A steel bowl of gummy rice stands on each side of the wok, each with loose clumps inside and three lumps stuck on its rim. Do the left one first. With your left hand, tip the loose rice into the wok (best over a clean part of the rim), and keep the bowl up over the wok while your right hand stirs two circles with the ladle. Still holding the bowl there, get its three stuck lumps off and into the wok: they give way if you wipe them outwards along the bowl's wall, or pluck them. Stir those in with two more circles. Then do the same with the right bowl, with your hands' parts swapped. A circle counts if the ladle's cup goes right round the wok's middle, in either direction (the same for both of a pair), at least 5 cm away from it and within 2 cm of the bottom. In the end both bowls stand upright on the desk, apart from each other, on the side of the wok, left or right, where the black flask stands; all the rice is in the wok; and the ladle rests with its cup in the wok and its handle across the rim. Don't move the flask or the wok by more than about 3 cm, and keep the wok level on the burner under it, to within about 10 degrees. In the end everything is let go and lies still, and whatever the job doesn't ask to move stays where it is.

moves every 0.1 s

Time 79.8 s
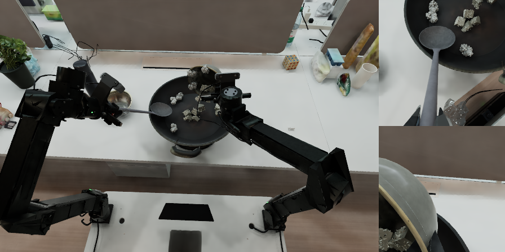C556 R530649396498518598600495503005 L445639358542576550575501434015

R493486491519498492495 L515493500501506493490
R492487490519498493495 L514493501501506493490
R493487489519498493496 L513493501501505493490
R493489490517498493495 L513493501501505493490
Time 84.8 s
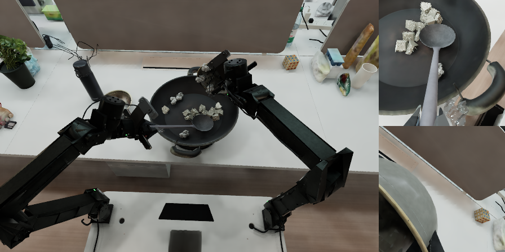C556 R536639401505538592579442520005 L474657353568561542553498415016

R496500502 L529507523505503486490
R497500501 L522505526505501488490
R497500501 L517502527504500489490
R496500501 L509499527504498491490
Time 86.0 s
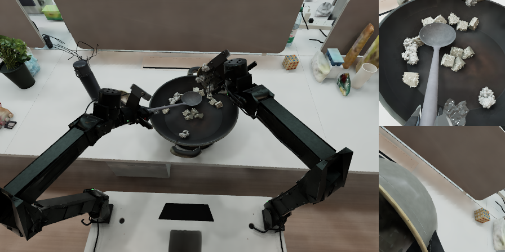C556 R536639401505538592579441520005 L465660373559555558572495431015

R497500501 L480483481494500503490
R497500502 L484483476493502504490
R496500501 L488483472493503504490
R497500501 L493483469493505504490
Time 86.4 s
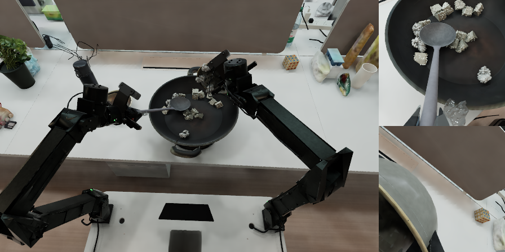C556 R536639401505538592579441520005 L457653365553565555574496433015

R497500501 L497484469493507504490
R496500501 L504487470494509503490
R497500502 L510489470495511502490
R497500502 L517492473497513500490
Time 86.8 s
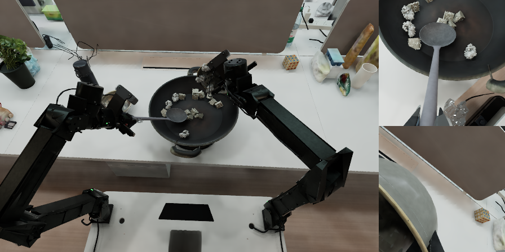C556 R536639401505538592579441520005 L455649355550573547570497429015

R496500501 L521494476498514498490
R497500501 L526499482501514495490
R497500501 L529501486503514493490
R496500501 L532504493504513490490
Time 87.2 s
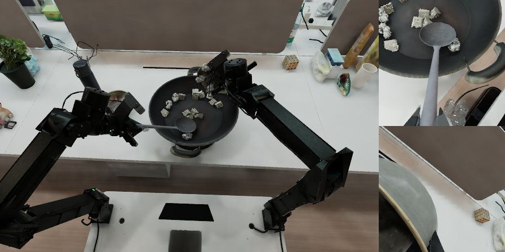C556 R536639401505538592579441520005 L462651349556572541560499420015

R496500501 L535507499505512488490
R497500501 L537509504505511487490
R496500501 L538508508505509485490
R496500501 L534508515505506485490
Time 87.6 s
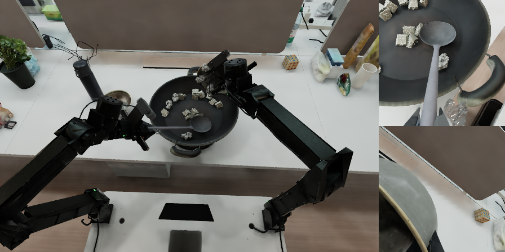C556 R536639401505538592579441520005 L472657352566563541554498416016

R496500501 L532508520505504486490
R496500501 L526504518505503488490
R496500501 L520500515504503490490
R497500501 L514496507502504492490
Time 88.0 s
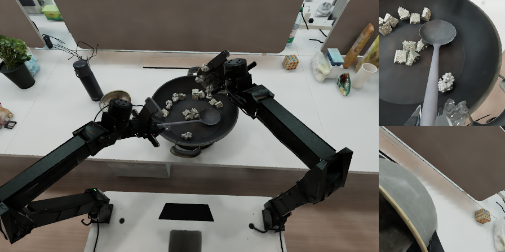C556 R535639401504538592578442521005 L478662359570556544555498416015

R498500501 L511493501501504494490
L509492497501505495490
L509492497501505495490
L509491497501505495490
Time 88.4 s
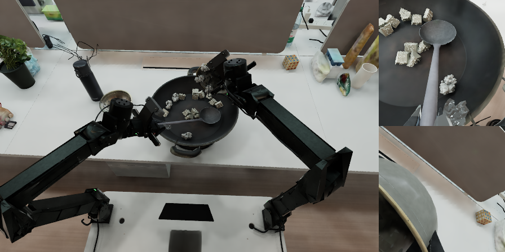C556 R535639401503538592579442521005 L479662359570555545555497417015

L508491497501505495490
L508492497501505495490
L509492496501505495490
L509491496501505495490
L508492497501505495490
L509492497501505495490
L509491496501505495490
L509491496501505495490
L509490501500504496490
L509487505499503498490
L507491514500501496490
L505497521502498494490
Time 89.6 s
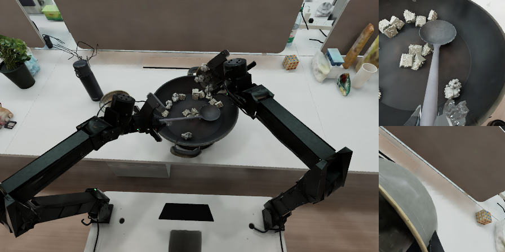C556 R535639401503538592579442521005 L479662364569556546557497418015

L501497522502497494490
L497495521502497494490
L490492516501496496490
L487490512500496497490
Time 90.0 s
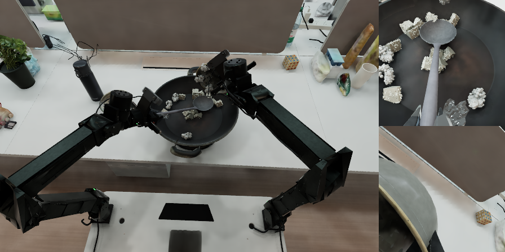C556 R535639401503538592579442521005 L474663372564555553565497424015

L483487505499497498490
L480486500498497499490
L479483492496498501490
L480482486495499502490
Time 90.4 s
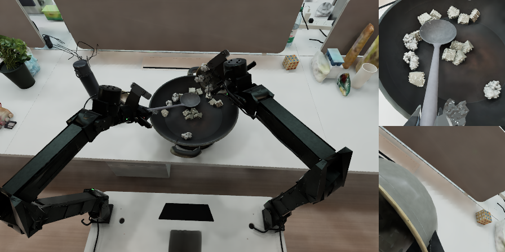C556 R535639401503538592579442521005 L464659372557560556572496431015

L483481480495501502490
L485482476494502503490
L490482473493504503490
L493482471493505503490
